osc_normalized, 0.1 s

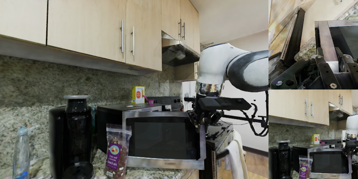R 333 -123 217, 12 -31 -94, 93 37 0, 26. Camera 365 438 373, 47 -88 5, -88 -48 -1

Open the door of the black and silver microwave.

[-0.004, -0.002, 0.002, -0.004, -0.004, -0.007, -0.51]
